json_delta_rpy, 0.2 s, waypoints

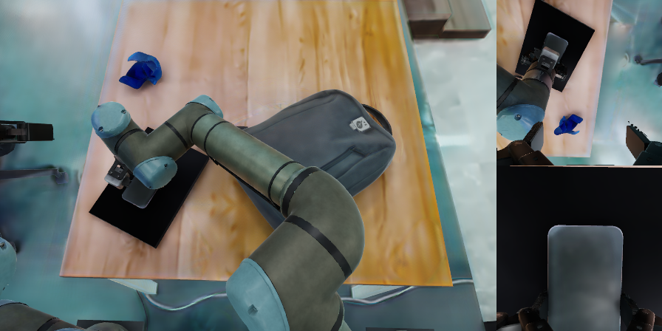R 442 299 42, 0 0 -100, 43 90 0, 76. L 367 412 423, 48 0 -88, -2 100 -1, 88. Camera 56 15 989, 42 1 -91, 3 -100 0

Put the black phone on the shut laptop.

{"right": {"position": {"x": -4.7, "y": 0.3, "z": -10.9}, "rotation": {"roll": 0.0, "pitch": 0.0, "yaw": -0.1}, "grip": 0.62}, "left": {"position": {"x": 0.0, "y": 0.0, "z": 0.1}}}
